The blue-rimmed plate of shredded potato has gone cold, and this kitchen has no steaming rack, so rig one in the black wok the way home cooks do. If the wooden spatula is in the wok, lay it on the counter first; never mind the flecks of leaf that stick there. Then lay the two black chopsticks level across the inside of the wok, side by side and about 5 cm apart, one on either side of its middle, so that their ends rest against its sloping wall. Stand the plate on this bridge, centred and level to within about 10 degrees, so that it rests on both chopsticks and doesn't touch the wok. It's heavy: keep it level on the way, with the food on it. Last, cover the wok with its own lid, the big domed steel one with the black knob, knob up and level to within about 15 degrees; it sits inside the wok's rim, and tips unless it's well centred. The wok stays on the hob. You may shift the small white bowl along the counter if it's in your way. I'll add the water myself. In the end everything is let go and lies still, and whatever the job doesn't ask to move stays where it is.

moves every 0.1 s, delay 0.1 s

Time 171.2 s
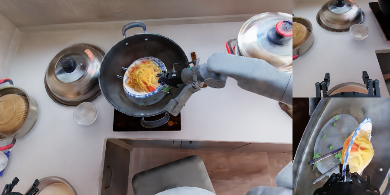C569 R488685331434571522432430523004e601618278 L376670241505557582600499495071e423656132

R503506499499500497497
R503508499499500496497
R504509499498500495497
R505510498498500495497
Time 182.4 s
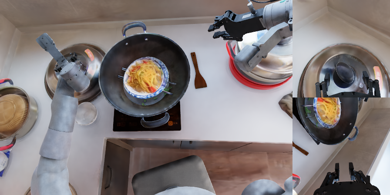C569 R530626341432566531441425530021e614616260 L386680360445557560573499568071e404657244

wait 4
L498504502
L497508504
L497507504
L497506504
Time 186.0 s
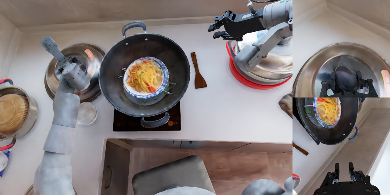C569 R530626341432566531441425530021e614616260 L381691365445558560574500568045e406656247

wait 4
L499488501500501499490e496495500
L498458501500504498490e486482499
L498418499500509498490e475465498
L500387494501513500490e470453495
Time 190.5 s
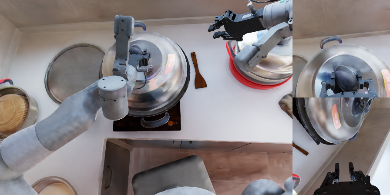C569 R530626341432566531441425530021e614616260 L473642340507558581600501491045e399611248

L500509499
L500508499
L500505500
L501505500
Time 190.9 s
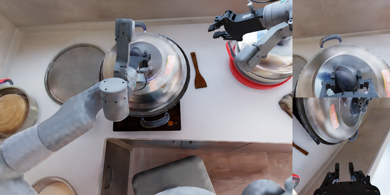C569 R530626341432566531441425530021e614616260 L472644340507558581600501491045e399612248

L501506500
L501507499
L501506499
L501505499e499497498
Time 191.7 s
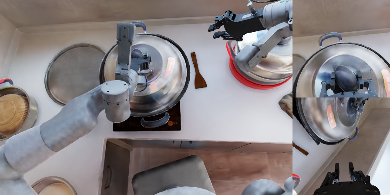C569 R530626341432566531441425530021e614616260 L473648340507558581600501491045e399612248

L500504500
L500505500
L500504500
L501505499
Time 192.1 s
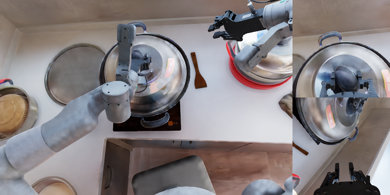C569 R530626341432566531441425530021e614616260 L472649340507558581600501491045e399613248

L501504499
L501504499
L500502500
hold
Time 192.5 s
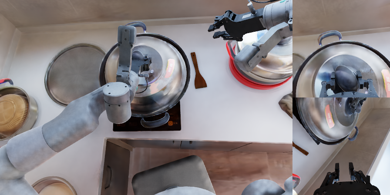C569 R530626341432566531441425530021e614616260 L472650340507558581600501491045e399613248

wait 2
L500503500
L500504500
L501504499
L501503500
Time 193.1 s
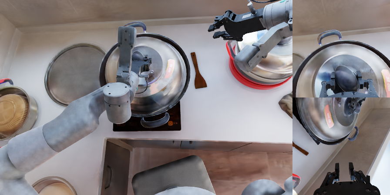C569 R530626341432566531441425530021e614616260 L472651340507558581600501491045e399614248

L500503500
L500504500
L500504500
L500504500
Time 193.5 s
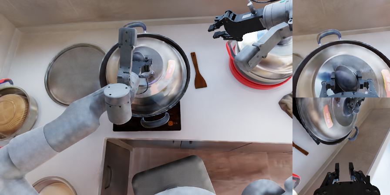C569 R530626341432566531441425530021e614616260 L473652340508558581600500490045e399614248

L499503500
L499502500
L499501500500500500527
L499501500500500500527
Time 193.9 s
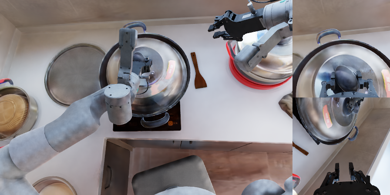C569 R530626341432566531441425530021e614616260 L473652340508558581600501490047e399615248

L499502500500500500523
L500502499500500500507
L501503499
L500503499
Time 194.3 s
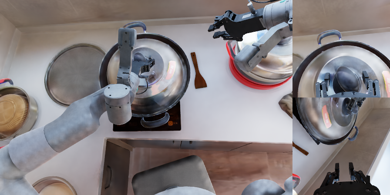C569 R530626341432566531441425530021e614616260 L472652340508557582600500491070e398615248

hold
hold
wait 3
L500478497502500499500e498492497
L499439490507500499500e495478489
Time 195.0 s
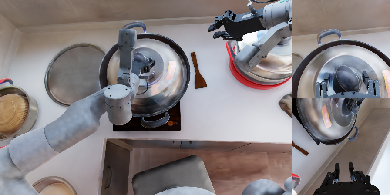C569 R530626341432566531441425530021e614616260 L472647339508556582600500491070e398612246

L499425487510500499500e494474487
L500455492506500499500e497485492
L501488497
L500499500
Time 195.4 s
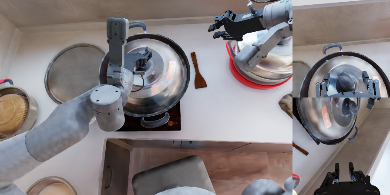C569 R530626341432566531441425530021e614616260 L472632336508550586600500491070e396608244

hold
hold
hold
hold
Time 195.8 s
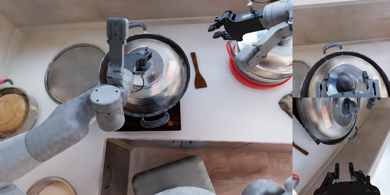C569 R530626341432566531441425530021e614616260 L472632336508550586600500491070e396608244

hold
hold
hold
hold
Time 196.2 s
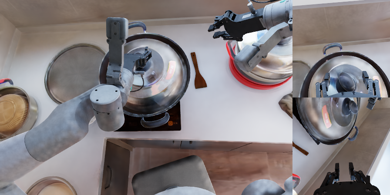C569 R530626341432566531441425530021e614616260 L472632336508550586600500491070e396608244

hold
hold
hold
hold
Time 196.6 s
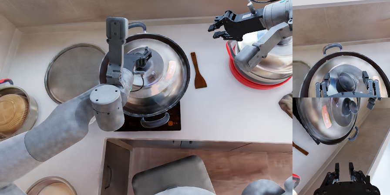C569 R530626341432566531441425530021e614616260 L472632336508550586600500491070e396608244

done
